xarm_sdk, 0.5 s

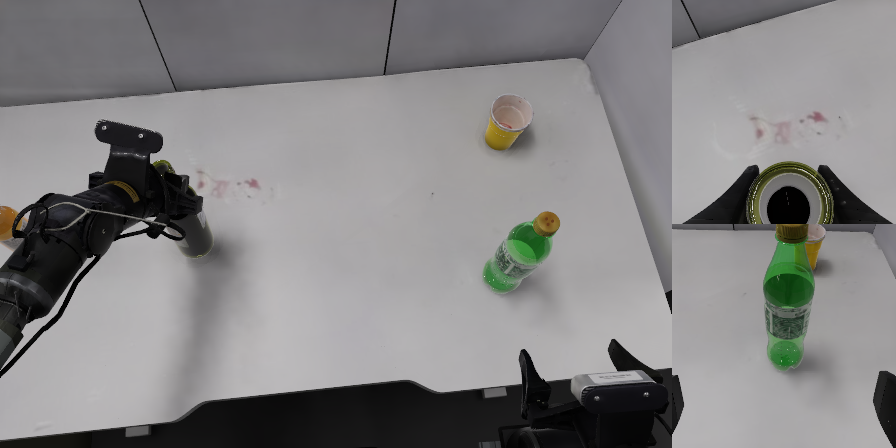R 104 -311 240, 86 0 -51, 1 -100 2, 99. L 391 166 215, 59 -23 -77, -35 -94 1, 30. Camera 18 -27 925, 38 -3 -93, -9 -100 0
right.set_servo_cartesian([103.5, -311.1, 240.4, 177.7, -59.4, 2.7])
right.set_gripper_position(850)
left.set_servo_cartesian([390.8, 166.3, 215.4, 179.3, -39.6, -19.9])
left.set_gripper_position(254)

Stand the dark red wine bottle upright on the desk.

left.set_servo_cartesian([384.9, 116.7, 218.5, 179.9, -43.5, -27.3])
left.set_gripper_position(0)
